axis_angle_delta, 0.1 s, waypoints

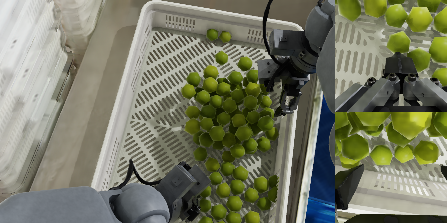R 648 -256 59, 4 17 -99, 99 -11 2, 98. L 437 -56 32, 34 -42 -84, -80 -61 -2, 0. Camera 116 33 1101, 44 -3 -90, -7 -100 0

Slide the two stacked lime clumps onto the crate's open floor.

right position: -0.1 0.2 -0.1; rotation: 0.14 0.98 0.16 0.2; gripper: 9.8
left position: -0.5 -0.6 0.1; rotation: -0.81 0.59 -0.08 1.0
